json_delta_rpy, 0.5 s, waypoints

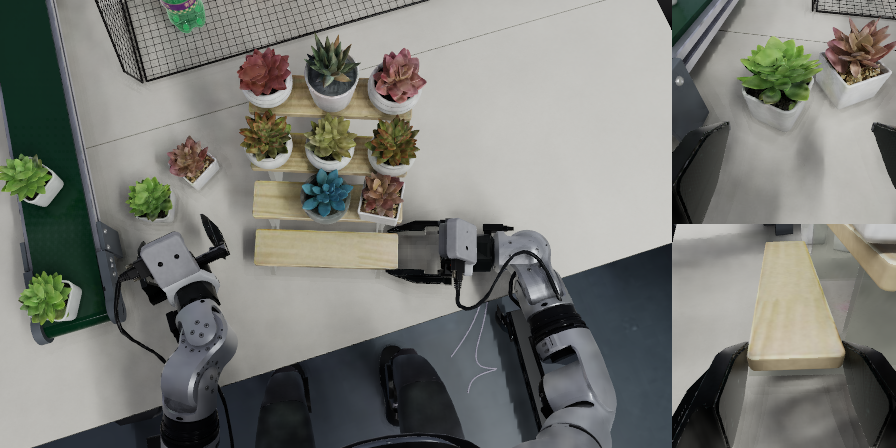R 279 -71 39, 19 96 -19, 98 -19 -1, 51. L 337 218 67, 86 28 -43, 31 -95 1, 81. Camera 144 29 825, 23 -3 -97, -14 -99 0

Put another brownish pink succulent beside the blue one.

{"right": {"grip": 0.11}, "left": {"position": {"x": 6.1, "y": 11.3, "z": -7.1}, "rotation": {"roll": 0.6, "pitch": 0.5, "yaw": 3.4}, "grip": 1.00}}
